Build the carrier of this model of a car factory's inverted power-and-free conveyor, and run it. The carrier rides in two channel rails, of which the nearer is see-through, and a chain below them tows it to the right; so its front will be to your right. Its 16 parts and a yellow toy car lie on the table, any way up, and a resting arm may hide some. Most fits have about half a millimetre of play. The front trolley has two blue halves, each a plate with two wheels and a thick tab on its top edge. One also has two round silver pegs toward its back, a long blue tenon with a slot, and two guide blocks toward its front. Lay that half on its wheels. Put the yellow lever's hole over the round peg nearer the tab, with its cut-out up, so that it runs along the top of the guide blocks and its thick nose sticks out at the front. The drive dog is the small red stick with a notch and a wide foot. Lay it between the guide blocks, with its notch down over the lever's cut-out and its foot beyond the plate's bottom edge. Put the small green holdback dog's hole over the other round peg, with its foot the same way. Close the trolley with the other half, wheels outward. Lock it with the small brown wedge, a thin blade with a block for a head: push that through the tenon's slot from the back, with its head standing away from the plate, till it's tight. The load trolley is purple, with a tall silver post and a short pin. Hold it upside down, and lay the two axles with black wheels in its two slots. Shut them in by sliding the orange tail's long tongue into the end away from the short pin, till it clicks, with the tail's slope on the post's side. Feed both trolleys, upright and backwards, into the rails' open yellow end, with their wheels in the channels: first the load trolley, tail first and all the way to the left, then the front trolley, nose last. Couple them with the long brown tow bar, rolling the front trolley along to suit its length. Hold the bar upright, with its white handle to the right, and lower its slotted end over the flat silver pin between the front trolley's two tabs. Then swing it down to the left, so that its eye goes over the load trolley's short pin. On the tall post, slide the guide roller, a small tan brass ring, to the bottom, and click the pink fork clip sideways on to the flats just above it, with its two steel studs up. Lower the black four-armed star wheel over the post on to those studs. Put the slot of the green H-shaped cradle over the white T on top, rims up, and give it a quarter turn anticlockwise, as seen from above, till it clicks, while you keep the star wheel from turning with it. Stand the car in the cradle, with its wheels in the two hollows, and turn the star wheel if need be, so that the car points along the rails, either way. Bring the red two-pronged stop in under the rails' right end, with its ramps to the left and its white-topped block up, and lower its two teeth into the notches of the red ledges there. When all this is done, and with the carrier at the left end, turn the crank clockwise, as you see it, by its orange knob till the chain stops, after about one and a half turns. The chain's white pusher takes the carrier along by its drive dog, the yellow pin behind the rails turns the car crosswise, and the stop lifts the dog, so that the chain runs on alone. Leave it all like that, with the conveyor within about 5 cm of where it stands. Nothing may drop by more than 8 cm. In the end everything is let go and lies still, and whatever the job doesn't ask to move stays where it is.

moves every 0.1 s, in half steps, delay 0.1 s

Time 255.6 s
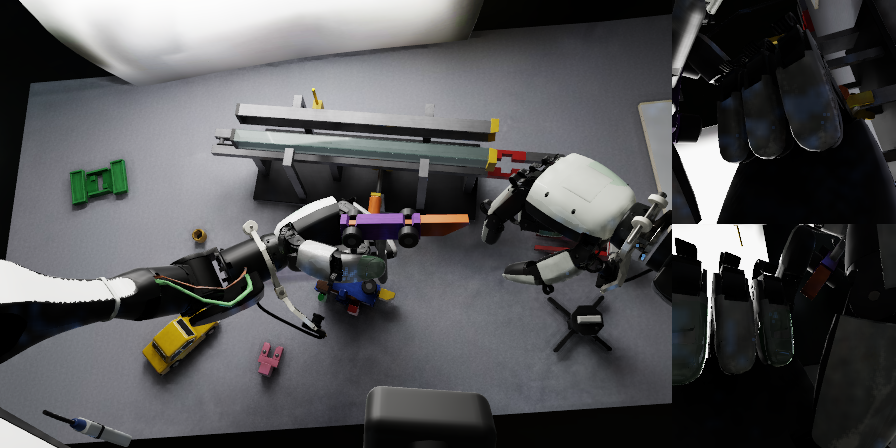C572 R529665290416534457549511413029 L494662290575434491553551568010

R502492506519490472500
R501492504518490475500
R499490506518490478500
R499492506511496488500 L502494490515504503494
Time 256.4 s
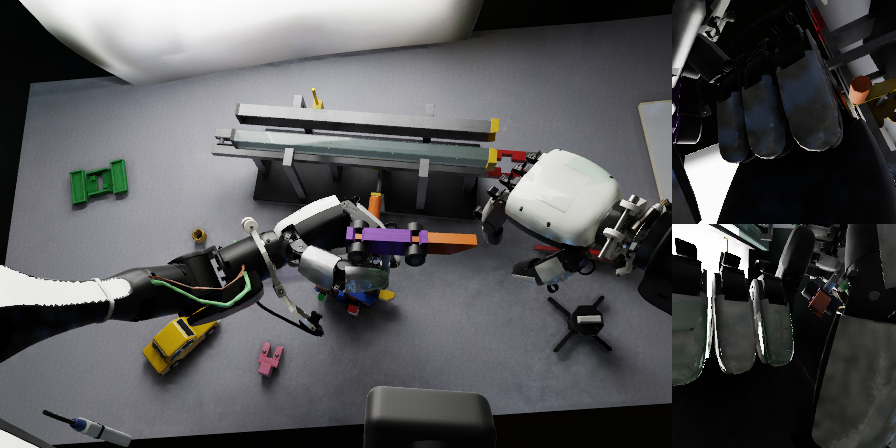C572 R530664291430556456559511420029 L495661286578445472554537575010

L507490487536508509494
L507490487536508509494
L507490487536506509494
L505492491521504504494
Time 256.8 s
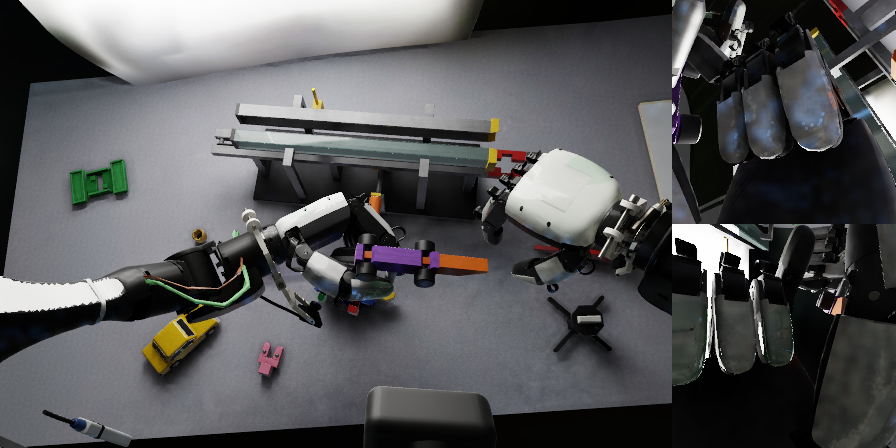C572 R530664291430556456558511420029 L497661283580461454556520580010

L506492492518504503494
L506496492526504507494
L506494492522504505494
L505492491522504505494
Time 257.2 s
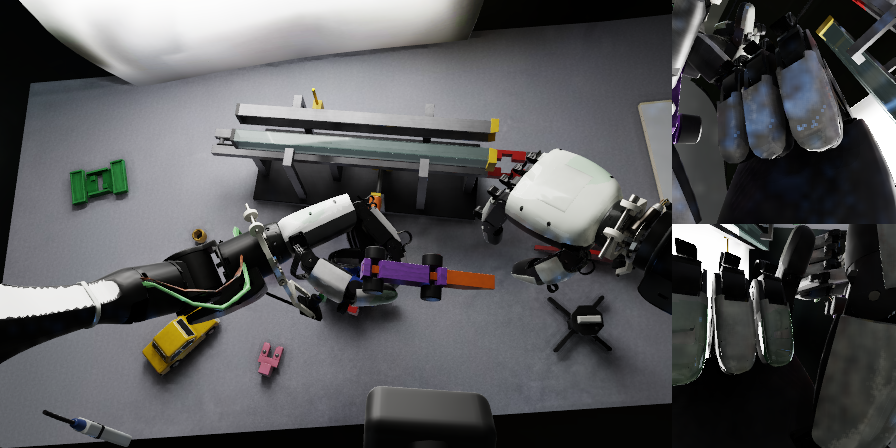C572 R530664291430556456558511420029 L498660282579470447558511581010

L507496489529506507494
L506494492522504505494
L505494496508502501494
hold
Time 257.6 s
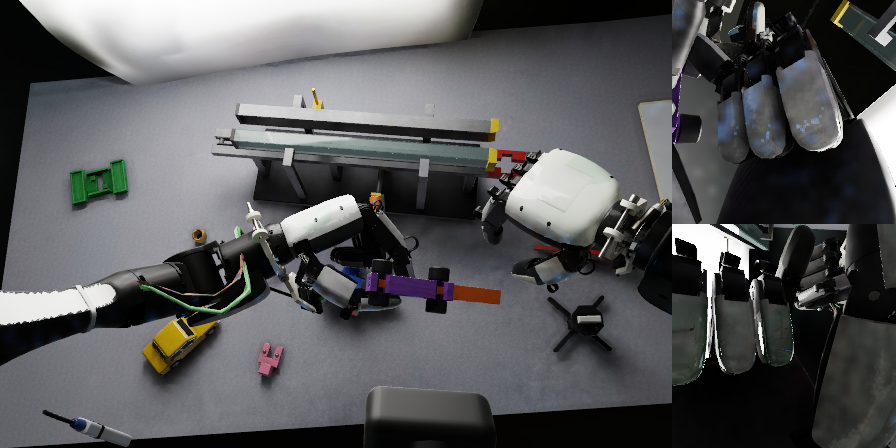C572 R530664291430556456558511420029 L499660280579481441560501580010

hold
hold
L505498496515502503494
L508498491532506508494
L508496488536506507494
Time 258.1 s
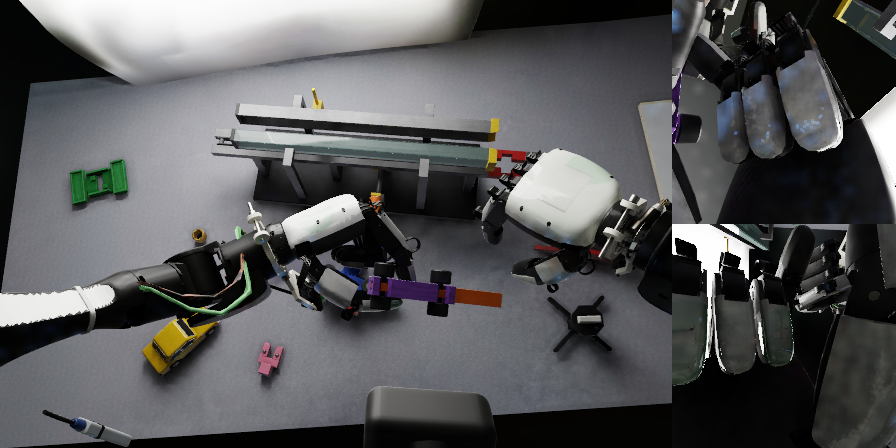C572 R530664291430556456558511420029 L499660280578490438562494578010

L510494487536506507494
L510496487535506508494
L510496487536508507494
L510498487536508507494
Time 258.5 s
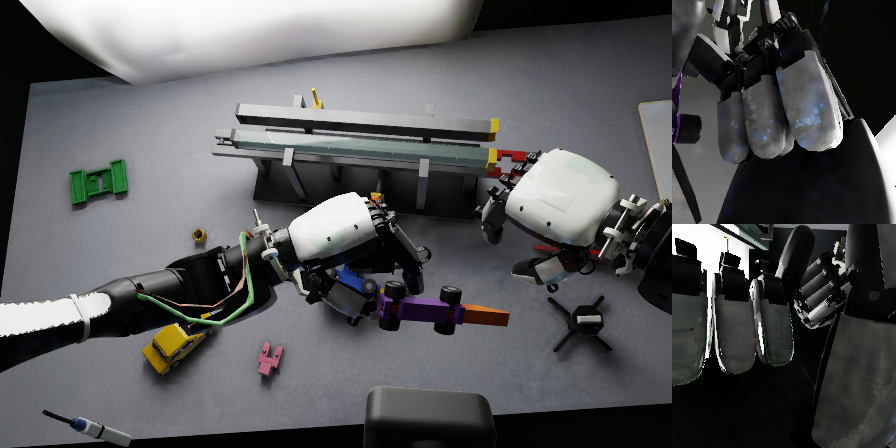C572 R530664291430556456558511420029 L501660278575512435566477571010

L511498488536506507494
L511498488536506507494
L510500487535506508494
L511502488535506508494
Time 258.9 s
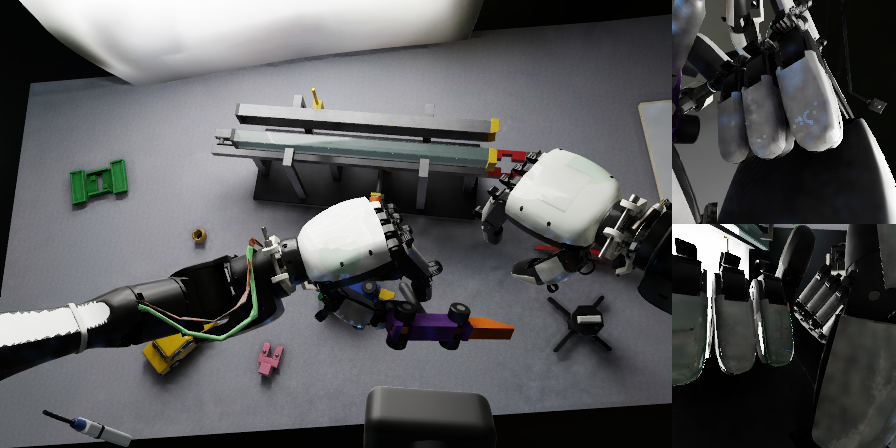C572 R530664291430556456558511420029 L503661276571534438571463560010

L511502488535508505494
L514504489535508505494
L516504487535508505494
L516506487533508506494
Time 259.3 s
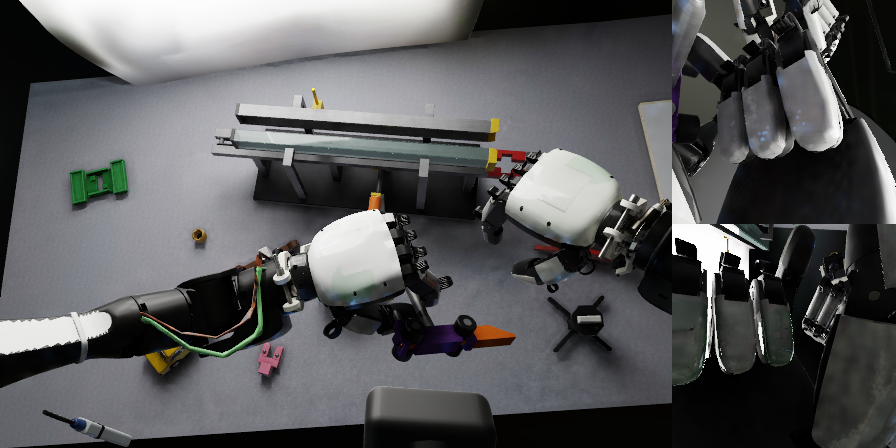C572 R530664291430556456558511420029 L504662275566553447575453546010

L514510486533508506494
L516510487535508508494
L516510487533510506494
L516512487533510506494
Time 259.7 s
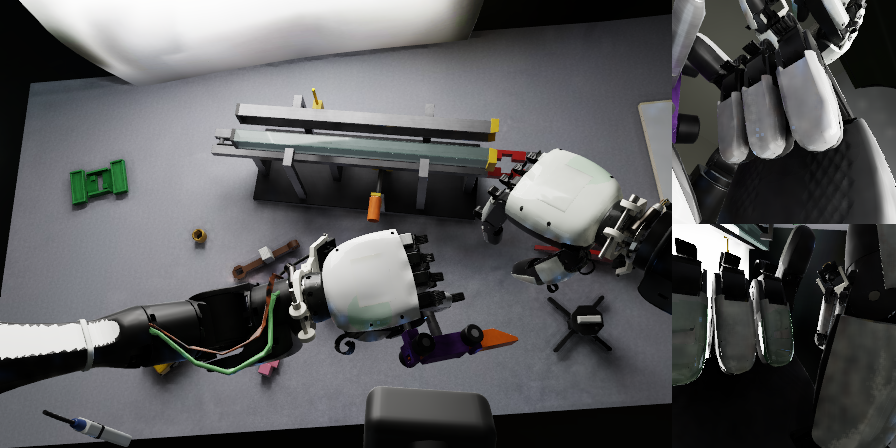C572 R530664291430556456558511420029 L507664274560569460580447528010

L515514490535508505494
L515516490535510505494
L517518489535510505494
L516520495535508505494
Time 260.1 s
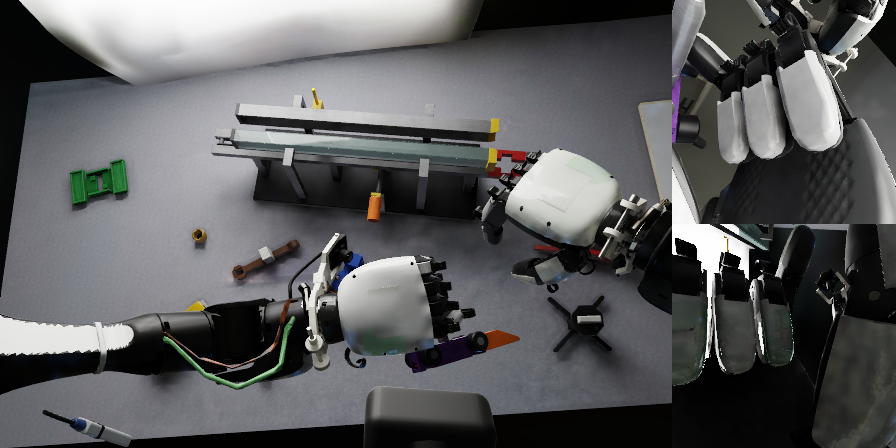C572 R530664291430556456558511420029 L509667275555581478583445509010

L515522496533508506494
L516522497533508506494
L514524499535508505494
L516526497535508505494
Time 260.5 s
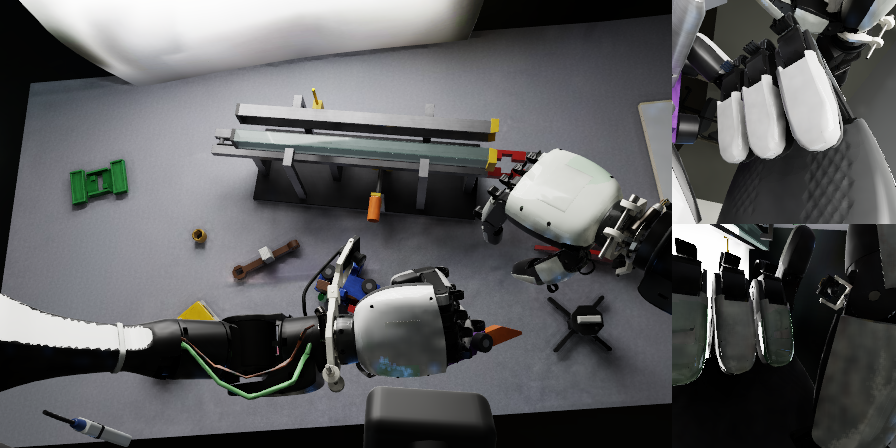C572 R530664291430556456558511420029 L512670275551586498585449491010

L516526497535508505494
L516526500535508505494
L517528502535508502494
L515530503537508504494
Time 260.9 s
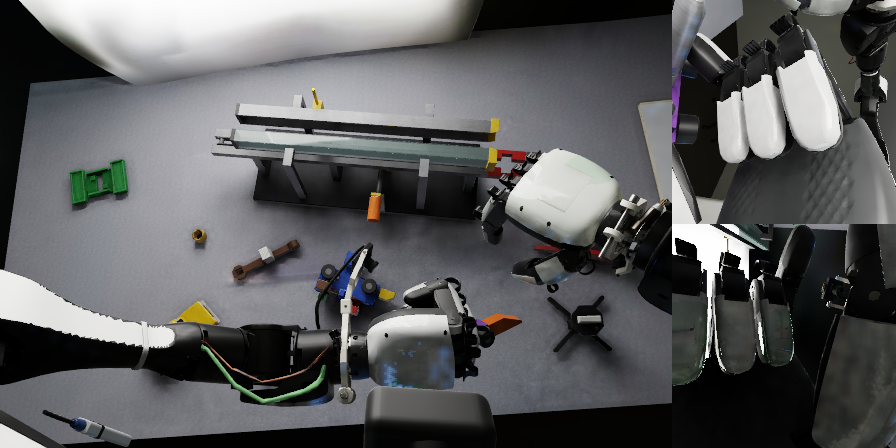C572 R530664291430556456558511420029 L514674277549585519586456474010

L515530503537508504494
L515530503537506504494
L517532505537506504494
L517534505535506505494
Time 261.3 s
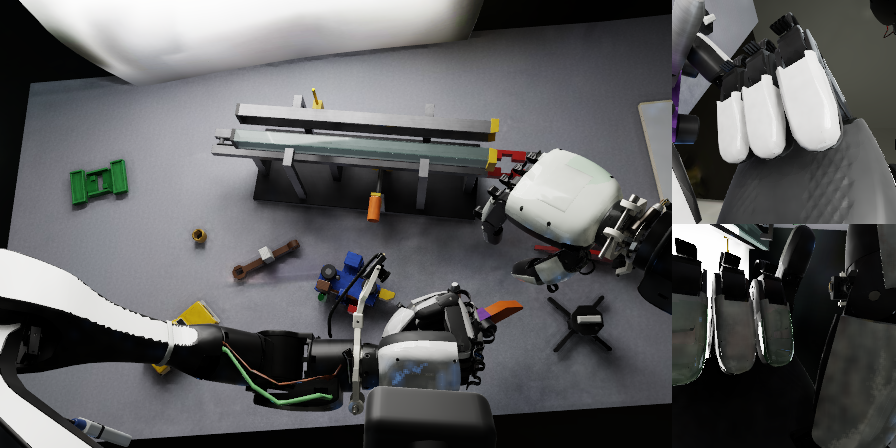C572 R530664291430556456558511420029 L516679279547579540586468461010

L515532506537504504494
L513532507537504504494
L513534507537504504494
L515532509537504504494
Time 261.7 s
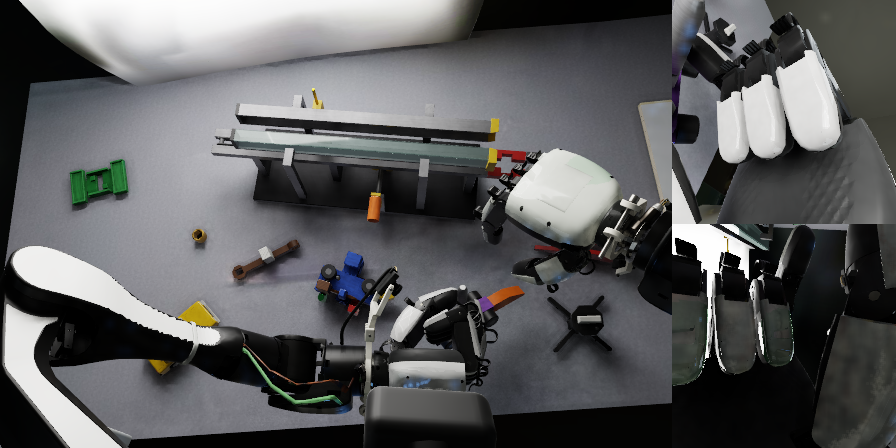C572 R530664291430556456558511420029 L518685281546567559586482452010

L515534509537504504494
L514534511538504505494
L513536513538504505494
L508526506524502504494
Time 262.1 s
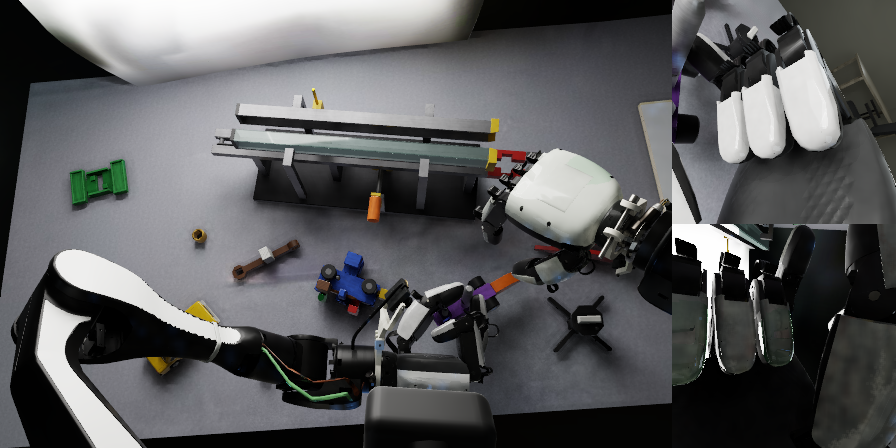C572 R530664291430556456558511420029 L521690284546550573585498448010

L504524499507500502494
L503522495
L505520496
L502518496
